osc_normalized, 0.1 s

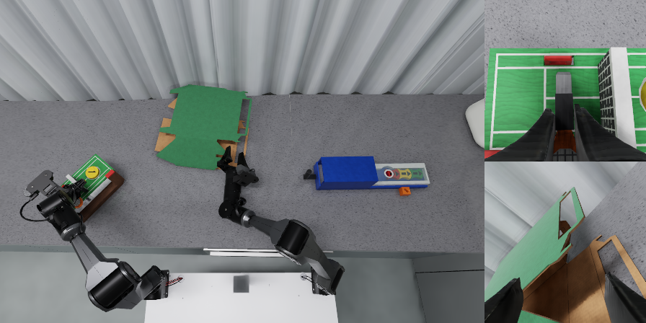R 435 9 82, 99 -5 -11, -12 -69 -71, 61. L 271 555 143, 36 41 -84, 76 -65 1, 14. Camera -1 -4 1056, 38 -1 -92, -3 -100 0

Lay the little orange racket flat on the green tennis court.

[-0.001, 0.002, 0.000, 0.000, 0.000, 0.000, -0.23, 0.003, 0.001, 0.002, 0.000, 0.000, 0.000, 1.00]
